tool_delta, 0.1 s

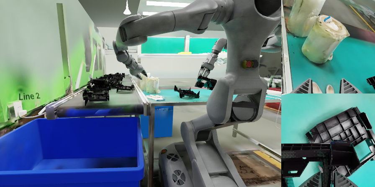R 515 115 1207, -40 91 8, -88 -41 25, 16. L 26 81 1153, 44 49 75, 86 -46 -20, 40. Camera 242, 0 19 98, 100 0 0

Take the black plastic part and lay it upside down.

R489472508509493487484 L516472507512499508501
